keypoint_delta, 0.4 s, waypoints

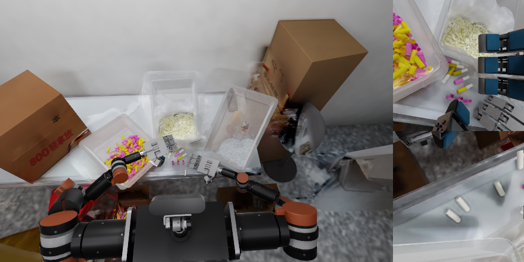R 63 1325 505, 20 97 13, 54 0 -84, 135, tips -102 -37 149, -160 -195 131, -131 -214 128, -101 -231 127. L -172 1165 572, -8 92 37, 58 -26 77, 25, tips -99 68 134, -93 106 130, -66 119 127, -38 132 120. Camera 1370, 1 84 53, 100 -1 0

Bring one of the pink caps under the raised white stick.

R474504482548487453467494613t502478491i549566511m546568512r544571509 L500500500503500503497502497t500501500i500499499m500499499
